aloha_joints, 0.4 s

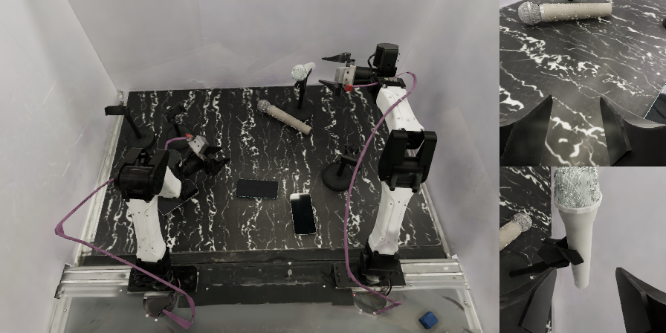R joints -6 126 113 -11 -73 -79, 579 -209 273, 36 92 -14, 56 -9 83, 66. L joints -6 121 36 83 48 -1, 406 134 69, 58 -82 -2, -82 -58 5, 52. Camera -176 27 962, 51 1 -86, -2 -100 -2
[-0.109, 2.117, 0.623, 1.449, 0.846, -0.018, 0.57, -0.105, 2.192, 1.964, -0.197, -1.267, -1.383, 0.73]

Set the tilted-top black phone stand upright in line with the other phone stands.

[-0.282, 2.125, 0.652, 1.472, 0.700, -0.032, 0.57, -0.105, 2.192, 1.964, -0.197, -1.267, -1.383, 0.73]
